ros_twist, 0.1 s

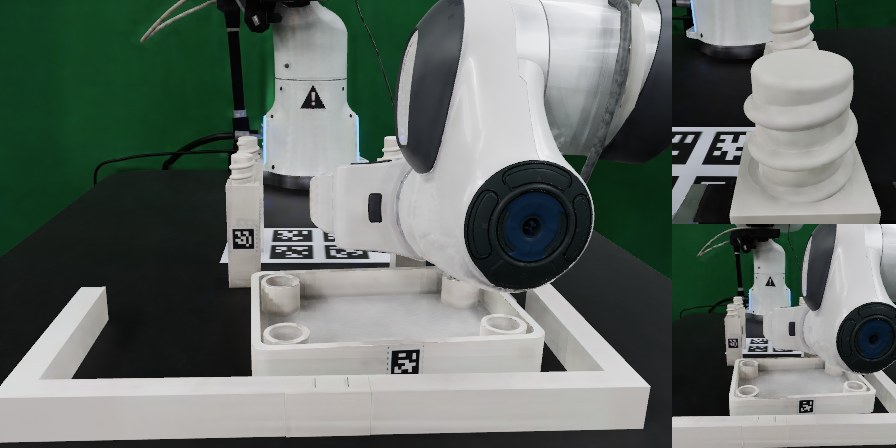R 423 60 87, -98 3 -19, 3 100 -1, 30. Camera 1004 -89 232, -95 13 -28, 13 99 1

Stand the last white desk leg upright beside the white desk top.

twist: {linear: {x: -0.005, y: -0.001, z: -0.002}, angular: {x: 0.00, y: 0.00, z: 0.00}}
gripper: {position: 0.018}
